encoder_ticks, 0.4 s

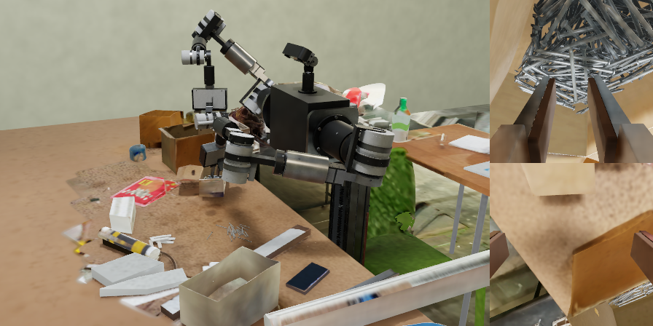R joints 45 63 -17 -109 129 83 7, 289 -307 229, -1 0 -100, 92 -40 -1, 73. L joints -11 111 5 -72 79 -57 -11, 316 -169 74, 0 -46 -89, 99 14 -7, 18. Camera 857 1677 822, -32 -88 -34, -94 34 0
2556,2763,1853,804,3517,2998,2131,73,1928,3308,2107,1227,2945,1397,1921,18

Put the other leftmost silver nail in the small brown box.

2556,2763,1853,804,3517,2998,2131,74,1905,3308,2083,1234,2927,1374,1925,18
